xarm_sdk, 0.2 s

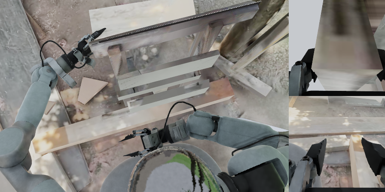R 205 75 418, 9 95 -29, 99 -6 11, 51. L 654 -11 441, 34 -94 0, -1 0 -100, 61. Camera 122 25 1492, 22 -8 -97, -36 -93 0
right.set_servo_cartesian([204.9, 75.2, 418.3, 159.1, -71.8, 106.3])
right.set_gripper_position(472)
left.set_servo_cartesian([654.0, -11.3, 441.5, -90.2, -0.3, -159.9])
left.set_gripper_position(558)

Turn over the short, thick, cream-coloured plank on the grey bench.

right.set_servo_cartesian([204.9, 75.3, 418.3, 159.2, -71.7, 106.2])
right.set_gripper_position(483)
left.set_servo_cartesian([654.1, -11.4, 451.4, -91.3, -2.1, -159.9])
left.set_gripper_position(187)
